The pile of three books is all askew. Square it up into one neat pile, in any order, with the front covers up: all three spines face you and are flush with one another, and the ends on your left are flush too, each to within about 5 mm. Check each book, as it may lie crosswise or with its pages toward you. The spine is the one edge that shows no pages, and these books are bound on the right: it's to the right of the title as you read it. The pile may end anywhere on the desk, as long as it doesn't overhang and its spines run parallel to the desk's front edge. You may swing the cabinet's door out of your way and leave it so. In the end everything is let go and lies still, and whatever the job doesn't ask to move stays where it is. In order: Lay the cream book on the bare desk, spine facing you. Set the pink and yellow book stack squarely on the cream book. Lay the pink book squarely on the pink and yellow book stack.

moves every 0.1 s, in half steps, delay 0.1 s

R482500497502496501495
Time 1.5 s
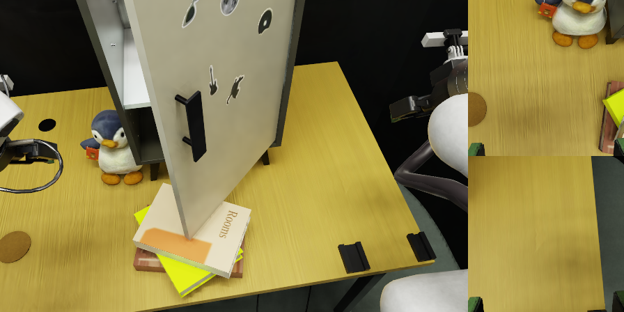C554 R593645380492588547599502515091e603601230 L408643350492587549599501515090e448601204

R466502495504490501495
R441502489506484502483
R431504486506482502487
R427502487506480502489
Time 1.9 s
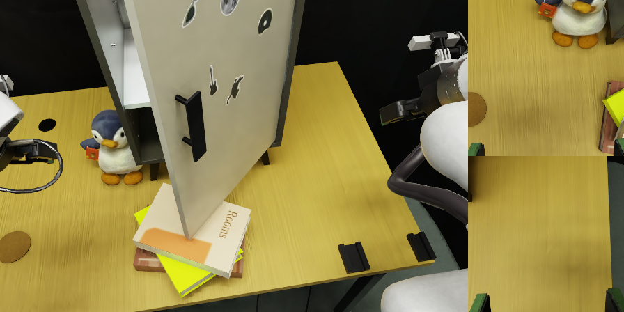C554 R585646379487586549597501523078e606603229 L408643350492587549599501515090e448601204

R428504489508480502484
R429504487508480502485
R427504485508480502488
R449502491506486502500
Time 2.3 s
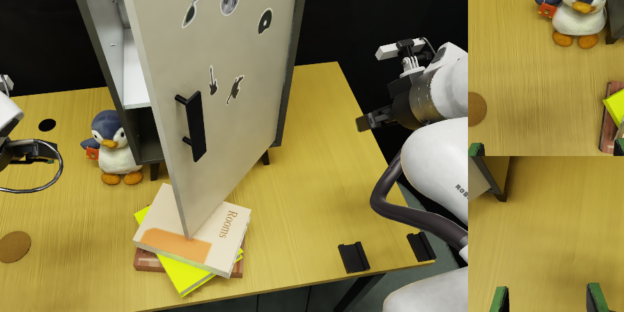C554 R570646376479584550593501537059e613606228 L408643350492587549599501515090e448601204

R450502493505486503485
R440504491506484502485
R423504486505480503488
R447504490503486503500
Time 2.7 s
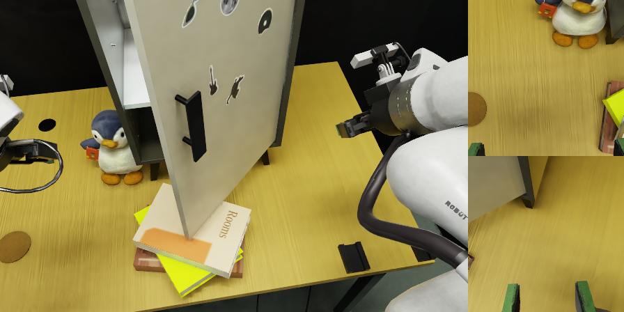C554 R558646374472582551588500548043e618606230 L408643350492587549599501515090e448601204

R450504493503488503490
R440504492507486504490
R421504487507482504493
R446504492505486503500
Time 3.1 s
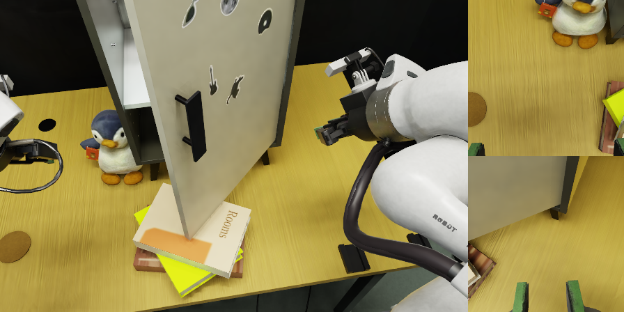C554 R548647372466579551583500556032e623605233 L408643350492587549599501515090e448601204

R450502493505488503500
R440502491507488506500
R421506485506484508500
R446506492505490505500
